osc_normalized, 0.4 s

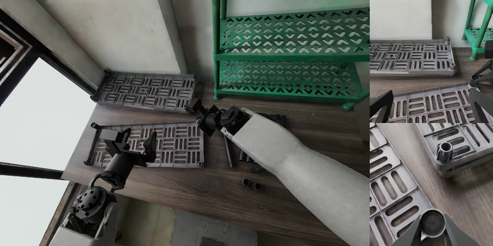R 584 103 59, 29 62 -72, 91 -42 1, 25. L 446 247 226, 93 1 -36, 0 -100 -1, 89. Camera 333 -2 623, 37 27 -89, 21 -96 -20

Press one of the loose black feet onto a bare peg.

[-0.009, 0.001, -0.009, 0.000, 0.000, 0.000, 1.00, 0.000, 0.000, 0.000, 0.000, 0.000, 0.000, -0.98]
